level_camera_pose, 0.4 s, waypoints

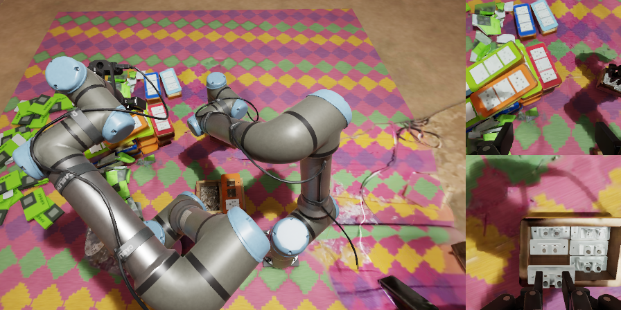R -64 978 702, 0 100 0, 93 0 -36, 23. L -338 638 539, 2 88 47, 100 -3 1, 87. Camera 1059, 0 87 50, 100 0 0
R484745426500600500593500464023 L416659385502588547600497501087

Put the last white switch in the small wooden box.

R484748425501600498593498464000
